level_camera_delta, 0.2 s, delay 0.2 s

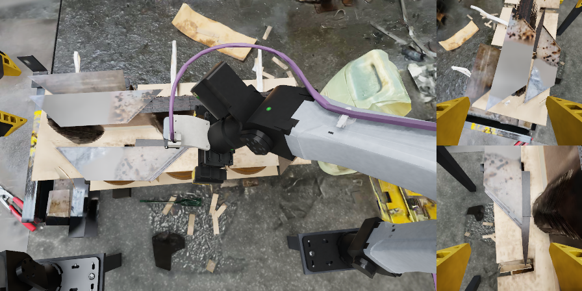R -25 500 159, -52 86 3, -1 -4 100, 93. L -343 412 227, 60 77 22, 30 5 -95, 92. Camera 575, 4 95 32, 100 -4 0

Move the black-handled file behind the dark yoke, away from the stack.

R502504501503503500501 L498487498502498501501
